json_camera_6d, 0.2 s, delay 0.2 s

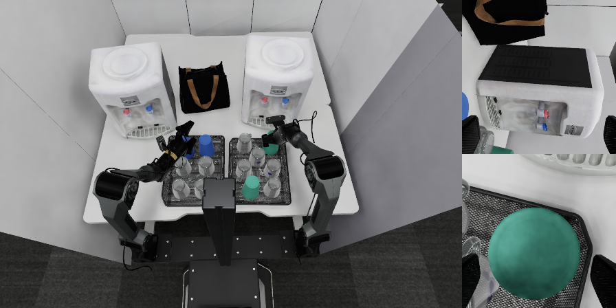R 196 -63 1152, -7 10 99, 98 -18 9, 85. L -160 -88 1037, 50 -71 50, 4 -56 -83, 99. Camera 1091, 1 -47 -88
{"right": {"position": [0.196, -0.063, 1.152], "rotation": [-0.189, -0.978, 0.086, 0.979, -0.181, 0.090], "gripper": 0.085}, "left": {"position": [-0.160, -0.088, 1.037], "rotation": [-0.867, -0.428, 0.254, 0.037, -0.563, -0.825], "gripper": 0.099}}

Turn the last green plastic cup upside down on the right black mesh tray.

{"right": {"position": [0.197, -0.105, 1.066], "rotation": [-0.187, -0.981, 0.046, 0.978, -0.182, 0.098], "gripper": 0.086}, "left": {"position": [-0.160, -0.088, 1.037], "rotation": [-0.867, -0.428, 0.253, 0.037, -0.563, -0.826], "gripper": 0.100}}
